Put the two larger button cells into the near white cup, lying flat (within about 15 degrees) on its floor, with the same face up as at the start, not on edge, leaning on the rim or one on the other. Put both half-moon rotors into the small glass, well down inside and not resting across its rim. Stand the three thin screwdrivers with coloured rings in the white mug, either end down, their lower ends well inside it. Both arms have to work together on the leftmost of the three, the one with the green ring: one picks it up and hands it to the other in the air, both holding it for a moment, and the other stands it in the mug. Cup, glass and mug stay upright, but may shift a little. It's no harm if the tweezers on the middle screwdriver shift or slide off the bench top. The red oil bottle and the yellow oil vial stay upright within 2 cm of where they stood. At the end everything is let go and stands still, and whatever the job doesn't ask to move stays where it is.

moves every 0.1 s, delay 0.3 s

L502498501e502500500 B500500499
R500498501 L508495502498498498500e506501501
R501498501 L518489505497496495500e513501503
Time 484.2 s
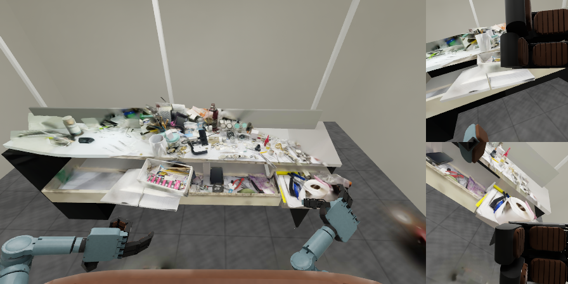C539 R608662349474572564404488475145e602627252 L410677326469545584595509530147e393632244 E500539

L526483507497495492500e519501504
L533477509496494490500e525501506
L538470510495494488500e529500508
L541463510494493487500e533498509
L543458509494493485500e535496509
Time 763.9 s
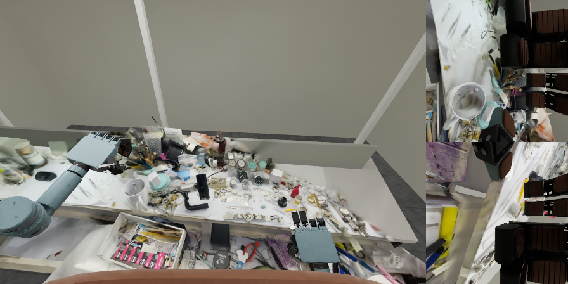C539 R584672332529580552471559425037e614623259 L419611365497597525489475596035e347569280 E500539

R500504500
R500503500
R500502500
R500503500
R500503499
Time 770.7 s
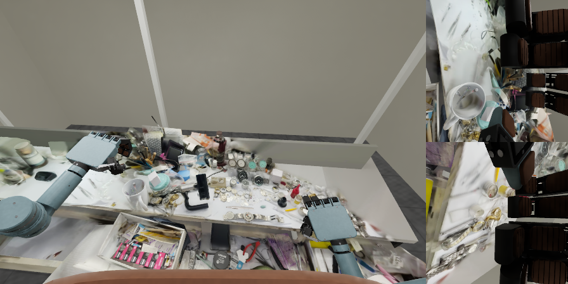C539 R592654341525585546476551418000e639606268 L419611365497597525489475596035e347569280 E500539

R512497508497498500500
R512498508497498500500
R512498509497498500500
R512498510497498499500
R511498510497497499500
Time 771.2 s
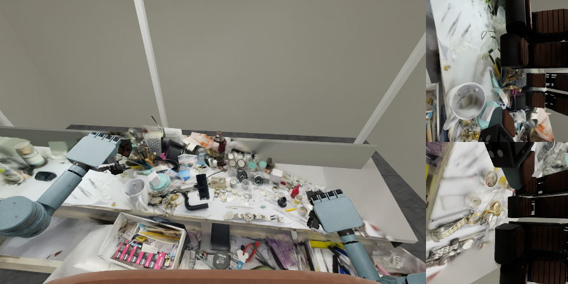C539 R599653345523588541480545413000e646599269 L419611365497597525489475596035e347569280 E500539

R510498511497497500500
R511499511497498500500
R511499511497498499500
R511499511497498499500
R508499508498499500500
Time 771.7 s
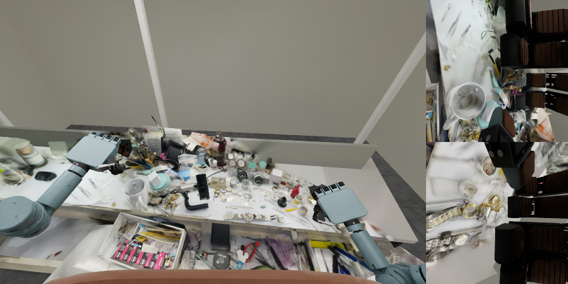C539 R603653350520591536484540410000e650594269 L419611365497597525489475596035e347569280 E500539

R506500509498499500500
R506501512497498500500
R507500513497498499500
R507501513498498499500
R507501513498498500500
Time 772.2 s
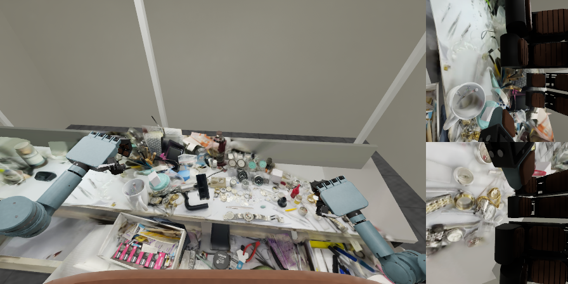C539 R607653355519593532488534407000e652589270 L419611365497597525489475596035e347569280 E500539

R505502513498498500500
R504502514498499499500e499502500
R503503514498499499500e498503499
R503504513498498500500
R502503512498498500500
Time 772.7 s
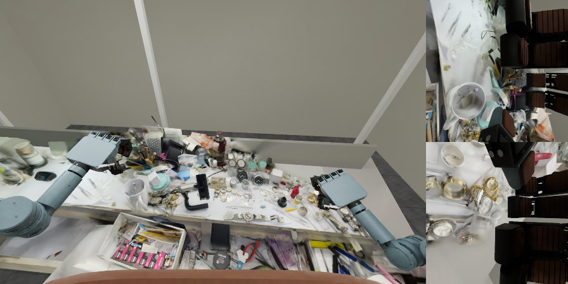C539 R611654363519594528491530405000e652587273 L419611365497597525489475596035e347569280 E500539

R502503513498498499500
R501504513498498499500
R500503512498499500500
R500503511498499500500e496505501
R501503510498498499500e496506500
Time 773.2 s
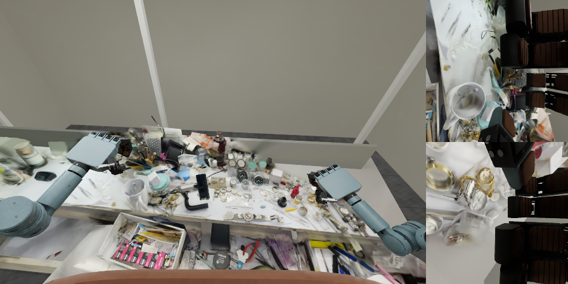C539 R611657369518595524494525403000e650587275 L419611365497597525489475596035e347569280 E500539

R501503509
R500502507
R500502506499499500500
R500502506
R501501506
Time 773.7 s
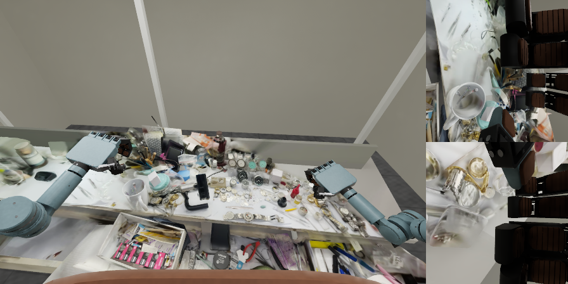C539 R612658373518596521496522403000e647588277 L419611365497597525489475596035e347569280 E500539

R500502505499499500500
R500502505
R500501505e498505498
R500501504499499500500e499505497
R501502503
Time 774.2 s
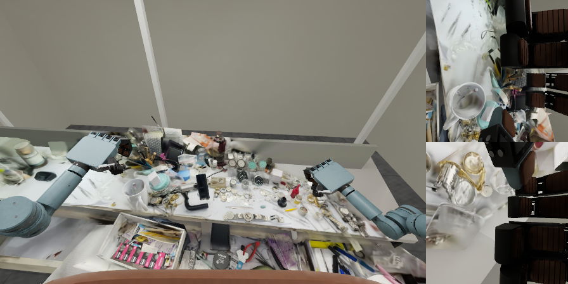C539 R612659376517596520498521402000e646589279 L419611365497597525489475596035e347569280 E500539

R501501504
R500501503
R499501503
R500501503499500500500
R500501502
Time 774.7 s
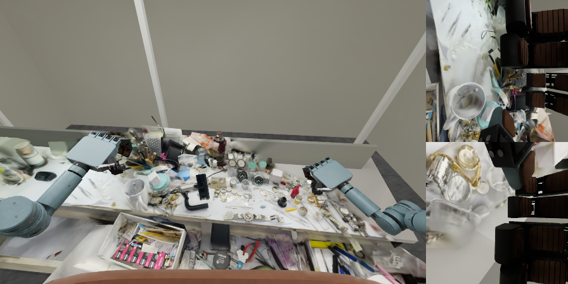C539 R612659378517597519498520402000e644590279 L419611365497597525489475596035e347569280 E500539

R500500502
R500500502
R500500503499499500500
R500501503
R500500503e499506497
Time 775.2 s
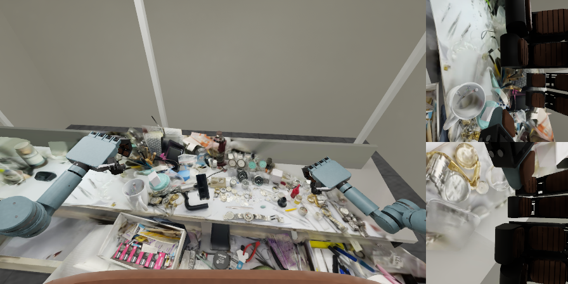C539 R612660379517597518498519402000e643590280 L419611365497597525489475596035e347569280 E500539

R500501502e499506496
R501502502
hold
hold
hold
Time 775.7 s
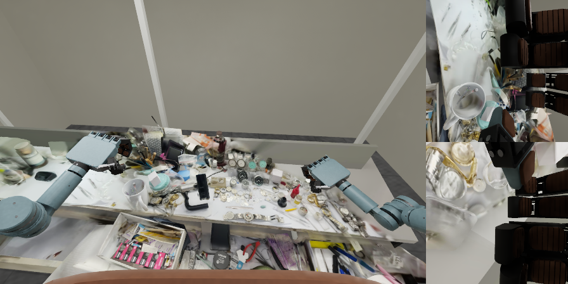C539 R612660380517597518499518402000e643591280 L419611365497597525489475596035e347569280 E500539

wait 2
R500503500
R499506499
R499507499
R500506499
R500506499
